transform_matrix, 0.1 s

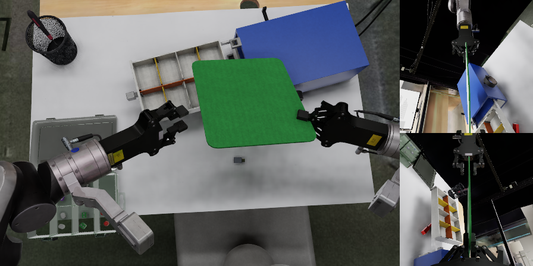R 324 -41 223, 34 94 -10, 51 -9 86, 2. L 328 175 245, 43 -83 -35, -49 10 -86, 29. Camera 204 146 816, 17 -1 -98, -6 -100 0
right matrix: -0.793 0.508 0.337 0.324 0.338 -0.094 0.936 -0.041 0.508 0.856 -0.097 0.223; gripper: 0.002
left matrix: -0.755 -0.494 0.430 0.328 -0.542 0.103 -0.834 0.175 0.368 -0.863 -0.346 0.245; gripper: 0.029

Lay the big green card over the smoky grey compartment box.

right matrix: -0.796 0.500 0.341 0.326 0.341 -0.096 0.935 -0.040 0.500 0.861 -0.094 0.222; gripper: 0.000
left matrix: -0.755 -0.495 0.430 0.327 -0.543 0.103 -0.834 0.175 0.368 -0.863 -0.346 0.245; gripper: 0.028
